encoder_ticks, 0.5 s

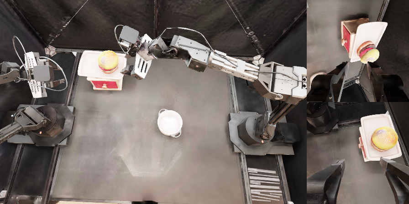R joints -17 14 -19 8 45 -12, 164 104 317, 12 75 -65, 99 -16 1, 58. L joints 55 -66 49 -5 66 56, 141 356 260, 48 -48 -73, 87 14 48, 34. Camera -199 -5 871, 37 0 -93, 4 -100 2
1854,2212,1834,2135,2556,1907,58,2679,1295,2602,1992,2801,2685,34

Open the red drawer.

1858,2216,1830,2134,2554,1916,59,2491,1428,2619,2110,2762,2737,35
